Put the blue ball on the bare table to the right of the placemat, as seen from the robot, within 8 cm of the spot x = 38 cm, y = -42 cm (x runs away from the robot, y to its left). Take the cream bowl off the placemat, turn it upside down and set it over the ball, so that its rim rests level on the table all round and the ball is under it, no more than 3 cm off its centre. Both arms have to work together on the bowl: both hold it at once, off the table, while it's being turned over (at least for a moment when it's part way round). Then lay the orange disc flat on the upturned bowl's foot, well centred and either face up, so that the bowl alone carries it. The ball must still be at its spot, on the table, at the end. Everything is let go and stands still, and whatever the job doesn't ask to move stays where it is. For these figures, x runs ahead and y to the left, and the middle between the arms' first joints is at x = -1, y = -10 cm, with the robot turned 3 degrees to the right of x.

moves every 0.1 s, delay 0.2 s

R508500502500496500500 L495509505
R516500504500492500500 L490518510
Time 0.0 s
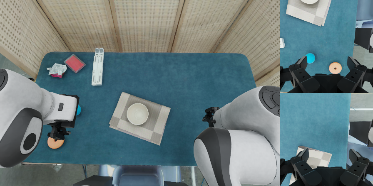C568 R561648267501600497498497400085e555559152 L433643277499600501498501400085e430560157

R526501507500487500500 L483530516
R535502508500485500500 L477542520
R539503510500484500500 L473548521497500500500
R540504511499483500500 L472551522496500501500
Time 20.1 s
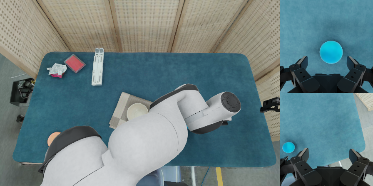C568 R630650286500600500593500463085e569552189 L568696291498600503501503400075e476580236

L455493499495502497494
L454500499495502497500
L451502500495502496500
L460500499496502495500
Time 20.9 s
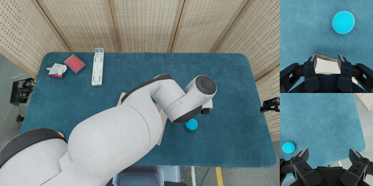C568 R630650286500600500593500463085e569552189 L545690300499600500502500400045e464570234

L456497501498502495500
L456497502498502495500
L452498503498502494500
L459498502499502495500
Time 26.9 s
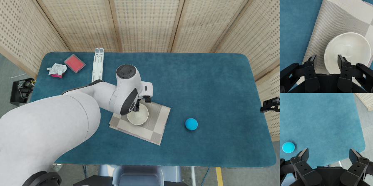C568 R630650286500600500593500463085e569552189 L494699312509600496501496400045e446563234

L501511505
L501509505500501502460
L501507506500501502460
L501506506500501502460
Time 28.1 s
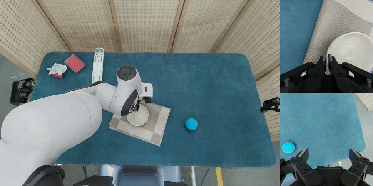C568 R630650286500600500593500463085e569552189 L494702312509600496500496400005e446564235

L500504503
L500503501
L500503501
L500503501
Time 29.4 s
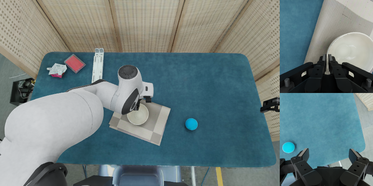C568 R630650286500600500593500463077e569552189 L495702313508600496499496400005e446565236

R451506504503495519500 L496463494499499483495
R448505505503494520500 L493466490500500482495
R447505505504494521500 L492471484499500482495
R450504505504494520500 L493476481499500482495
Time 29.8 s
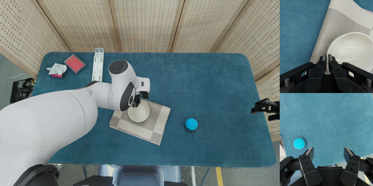C568 R619653287487599501593512465064e569552188 L496696316521598496499496400005e444563235

R449504505504494521500 L493478480499500482495
R448504505505494522500 L494477481500500481495
R450504505505494521500 L494478482500500482495
R450504505505494521500 L494477483500500482495
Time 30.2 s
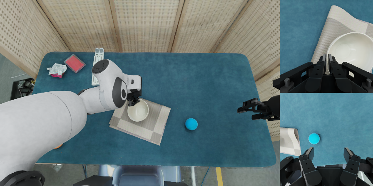C568 R605655288470595503590529469064e569552188 L495692315539592495498496400005e440561232

R449504506504494521500 L494476483500500481495
R452504506504495520500 L495476484500500482495
R452505507504495520500 L496476484500500481495
R452506508505495521500 L496476484501499481495
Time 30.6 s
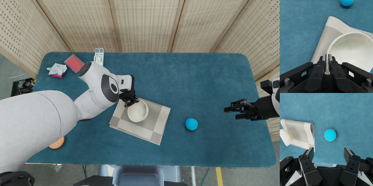C568 R591657288453588504585546474064e569552189 L494689314555584494497495400005e437561231

R455507509504495520500 L497476485501499481495
R455509510504495520500 L497476485501499481495
R455509511504494520500 L497476485501499480495
R458509512504495519500 L497476486501499481495
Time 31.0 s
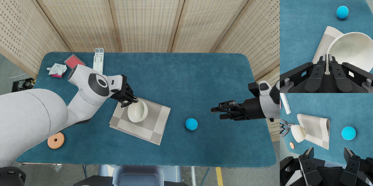C568 R575658288436577504574564479064e569553191 L493685312570571493496495400005e434560231

R457510512504495519500 L497477487501499480495
R456510513504495519500 L497477488501499479495
R459509512504495518500 L498478490501498480495
R457509513505495519500 L498480491501498479495
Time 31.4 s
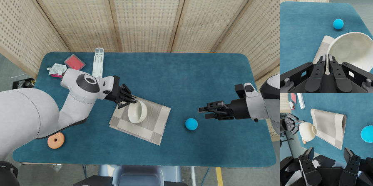C568 R563660289424565503564575483064e568553196 L492681311580559493494495400005e431560231

R456509514505496519500 L499481492501498478495
R458509514505496518500 L500482493501498479495
R456511514505496518500 L499482494501497478495
R455511515506496519500 L500480496501497478495
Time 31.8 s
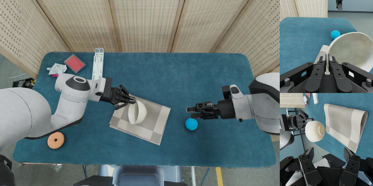C568 R550661290414551500551585487064e565554204 L491676309589544492493496400005e428561232

R457510515506497519500 L500480497502497478495
R457511515506497519500 L500479498502497478495
R456511516506497519500 L500478500502497478495
R459510516506497518500 L500478501501497478495
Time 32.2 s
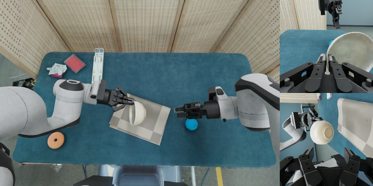C568 R536663290406535498535593491064e562556214 L490674306596528491492497400005e424564236

R459509516506497518500 L500479504501497481495
R463507517506497516500 L500481506502496484495
R468506518506498514500 L500482507502496486495
R474505518505499513500 L501483506502496488495
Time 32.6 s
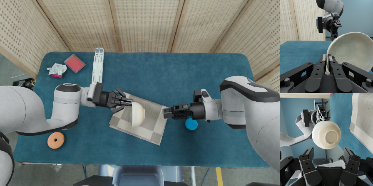C568 R522665290402519494520598494064e558560223 L489671304599512491491497400005e420567239

R481504518505500511500 L501483506502496490495
R485503517505501509500 L501484506502496492495
R488503517505501508500 L501485506502496493495
R490502517505502507500 L501485506503496494495
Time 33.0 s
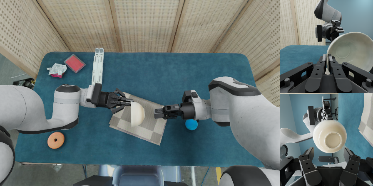C568 R513666290401510491510599495064e555563229 L489670304599505491491497400005e418569242

R491501517505502507500 L501485506503496494495
R491502516505502507500 L501485506503496494495
R491502516505501507500 L501485506502496494495
R491503516505501507500 L501486506502496495495
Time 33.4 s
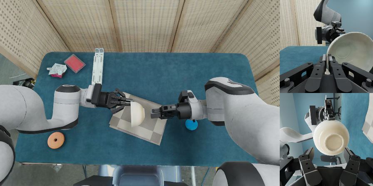C568 R510666290401506491506600496064e554565231 L489670304599505491491498400005e418569242

R493503517504502506500 L501486506502496495495
R496504517504502505500 L501486506502496495495
R499503517504502504500 L501486506502496495495
R500502517504503504500 L501486506502496495495
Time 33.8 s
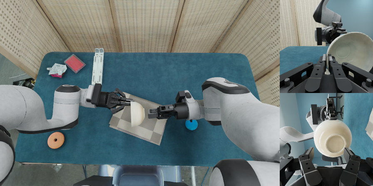C568 R507666289401503490504600496064e554565232 L489670304599505491491498400005e418569242

R501502517504503504500 L501488504502497496495
R501502516504503504500 L501491502501499497495
R501502516504503504500 L501494500
R501502516504503504500 L501497499
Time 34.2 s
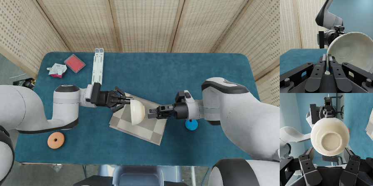C568 R507666289401503490504600496064e553566232 L489668306600501494494499400005e418569242

R501502516504503504500 L501498499
R501502516504503504500 L501499499
R501503513504502503500
R501504510502501502500
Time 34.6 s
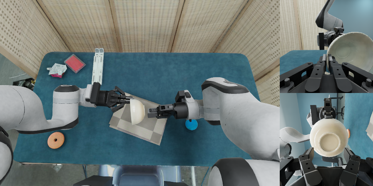C568 R507666291400502491502600497064e553566233 L489667306600500494494500400005e417569242

R501503506
R501501503
R501499502
R501498501
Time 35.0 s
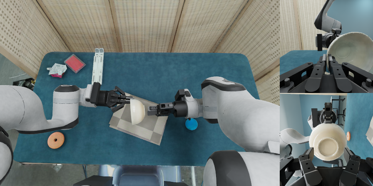C568 R507667293400500492500600499064e553568235 L489667306600500494494500400005e417569242

R501498501
R501498501
R501498501
R500498501
R500498501
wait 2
R497498501
R495497500
R494497500
R491497499
R488497498
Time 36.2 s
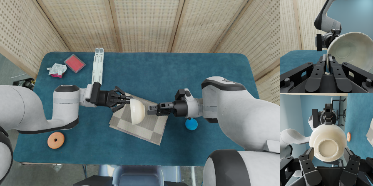C568 R507667294400500493500600500064e553568236 L489667306600500494494500400005e417569242

R488497498
R487498498
R486498497
R488499497
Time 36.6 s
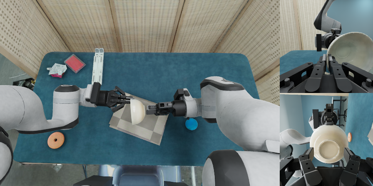C568 R505666294400499492499600500064e552568236 L489667306600500494494500400005e417569242

R487499497
R487499497
R488500497
R490500497500500497500
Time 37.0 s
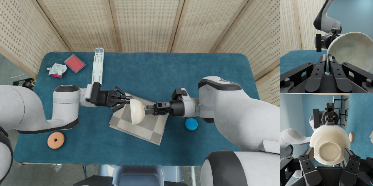C568 R503666294400498492498600500064e552568236 L489667306600500494494500400005e417569242

R500500500500500500500
hold
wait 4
R499500500500500500460
R499500500500500500460
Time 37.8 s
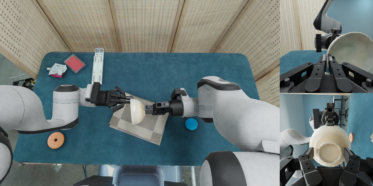C568 R502666294400498492498600500064e552568236 L489666306600500494494500400005e417569241

R499500500500500500460
R497498499500499500460 L502502498
R497498499500499500460 L502502498
R497498499500499500460 L502502498
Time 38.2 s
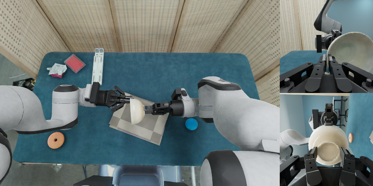C568 R503666294400498492498600500049e552568236 L489666307600500494494500400005e417568241

R497498499 L502502498
R497498499 L502502498
R497498499 L502502498
R497498499 L502502498
R497498499 L502502498
R497498499 L502502498
R497498499 L502502498
R497498499 L502502498
R497498499 L502502498
R497498499 L502502498
R497498499 L502502498
R497498499 L502502498
R497498499 L502502498500500501521
R497498499 L502502498500500501521
R497498499 L502502498500500501521
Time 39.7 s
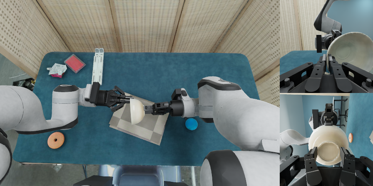C568 R503666294400498492498600500049e552568236 L489666307600500494494500400005e417568241

R499498499 L501502500500500501509
R502499500 L500501502
R503500500 L499500503
R503500499 L499500503
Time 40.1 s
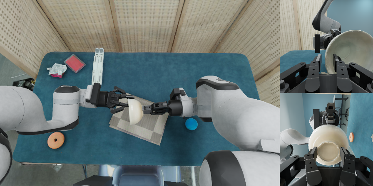C568 R501666294400497491497600500049e551568236 L489667305600499494494499400025e417568241

R503500499 L499500503
R503500499 L499500503
R503500499 L499500503
R503500499 L499500503
R515501500500501498490 L487500503500500500540
R527501500500501496490 L474500504500499500540
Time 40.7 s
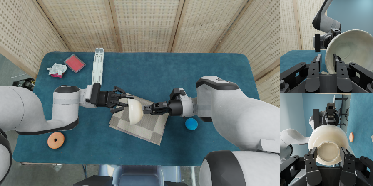C568 R501666294400497491497600500049e552568236 L489667306600500494494499400025e417568241

R534503499500501490490 L460503501496495501540
R537503496500501484490 L451505497492492502540
R529501497500500484490 L456503493491493502532
R527499495500501480490 L459504486488490503519
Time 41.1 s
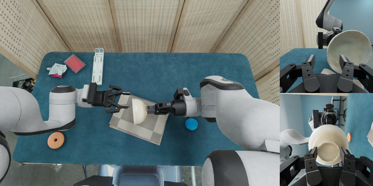C568 R507667294400501492501600500049e553568235 L484668307600502498498498400059e417568240

R527499492500501477490 L462505483485488504507
R531502489500501474490 L463507481482485505500
R532501487500502473490 L462509482481482507500
R533501486501502472490 L461509484480479507500
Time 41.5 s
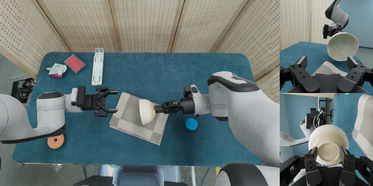C568 R516669296402521492521598502049e555563228 L472671306599507508509486401084e415565236

R532501486501502472490 L461508485480479507500
R532502486501502473490 L461508485481479507500
R532502487501502473490 L461508486481479506500
R533503487501503473490 L461508486481478506500
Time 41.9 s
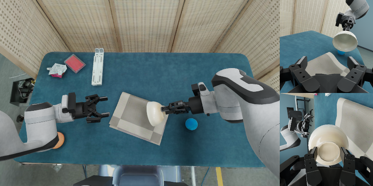C568 R528670294414550493550587502049e559557214 L459675301595520526531467411085e417560226

R533504488501503473490 L461509486481478506500
R533503488502503473490 L461509486481478506500
R532503489502502473490 L461509486481478506500
R532503490503502473490 L462508486481479506500
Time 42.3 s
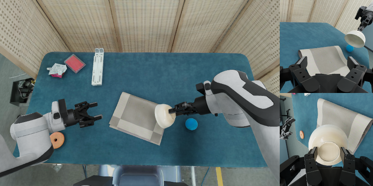C568 R537671293428569495569572502049e561554204 L449679298587532538549456425085e421556218

R532502490503502473490 L462508486482479506500
R533502491503502473490 L462508486482479506500
R534502491503502473490 L461509486482478506500
R535502491504502473490 L461510486482478506500
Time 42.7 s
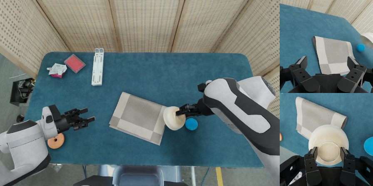C568 R547673291450586496586550502049e563552196 L438683294575547547566448446085e425553209

R536502492504502474490 L461510486482479506500
R536508492504502474490 L462510486482479506500
R536514493504502474490 L462511485482480506500
R529523494504502479490 L463512484482480506500
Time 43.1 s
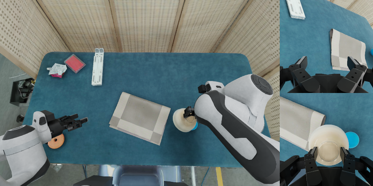C568 R558674289476597497597524502049e563552191 L426686290560562551579446473085e429552203

R522530496504501484490 L464512483481481507500
R514524497503500491490 L464513482480482507500
R510518500502500494490 L464513483480483507500
R507510502501500496490 L464513483481482506500
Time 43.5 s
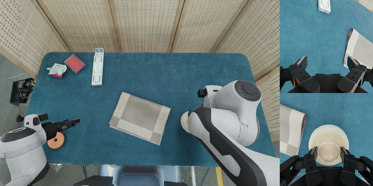C568 R566680288495600499600505501049e562552190 L414690286543575550586449501085e432552199

R505504504502500497490 L463514483481482506500
R504502504502500497490 L463515483481482506500
R504502505502500497490 L463517483480482506500
R504502504502500497490 L463519484480482506500
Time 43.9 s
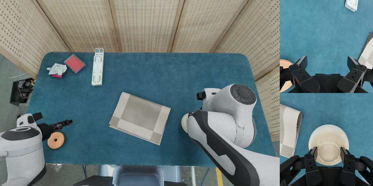C568 R567683287497600499600503501049e562552192 L403693282528587541587459528085e433552199

R504502504502500497490 L463521484479482506500
R504502504502500497490 L463524484479482505500
R504502504502500497490 L465525485480482504500
R504502504502500498490 L474523490485487502500
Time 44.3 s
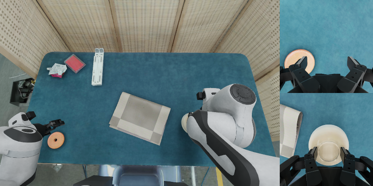C568 R567683287497600499600503501049e561552192 L392694277513595529582473551085e432552201

R504502504502500498490 L477521493487489502500
R504502503 L480519497489491501500
R503503502 L480517499489491501500
R503503502 L482516500491492500500
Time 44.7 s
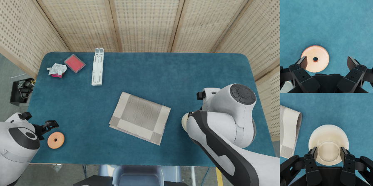C568 R567683287498600500600502501049e561552192 L383698272504599514573488567085e429552204

R503503502 L485516501492494499500
R503503502 L488516500493496499500
R502503502 L489515500493496499500
R502503501 L489515500493496498500
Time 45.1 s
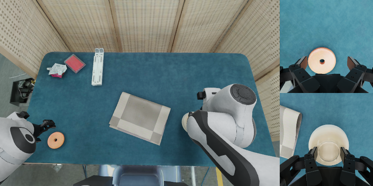C568 R567682287498600500600502501049e561552192 L379699271500600509568494573085e427553206

R501502501 L489514499492496498500
L490514499493496498500
L492513500494498498500
L494513500495499497500
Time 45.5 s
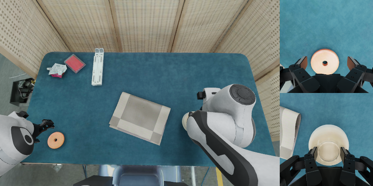C568 R568683288498600500600502501049e561552192 L377700271498600505565498576085e425553207

L495512500496500497500
L495511499496500497500
L495511499496500497500
L495511499496500497500
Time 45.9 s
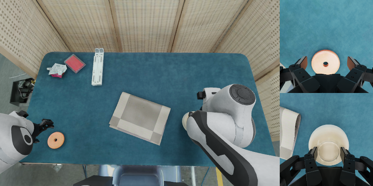C568 R568683288499600501600501501049e561552192 L377701271498600503564499577085e424553208

L495511500496500497500
L495511500496500497500
L495511500496500497500
L496511499496500497500
L496511499496500497500
L496511500497500497500
L497510500497500497500
